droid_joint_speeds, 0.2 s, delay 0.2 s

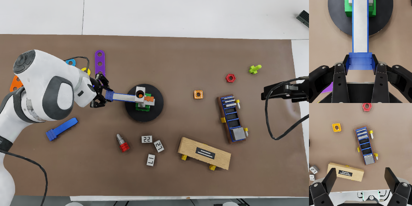R joints 5 -2 0 -96 0 94 10, 544 -358 333, 0 1 -100, -8 -100 -1, 88. L joints -31 18 15 -106 -29 122 99, 599 197 93, -5 -34 -94, -99 11 1, 46. Camera 459 9 765, 16 -2 -99, 0 -100 2

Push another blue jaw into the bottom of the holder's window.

[0.00, 0.00, 0.00, 0.00, 0.00, 0.00, 0.00, 0.00, -0.01, 0.01, -0.04, 0.01, 0.00, 0.02, -0.04, 0.93]
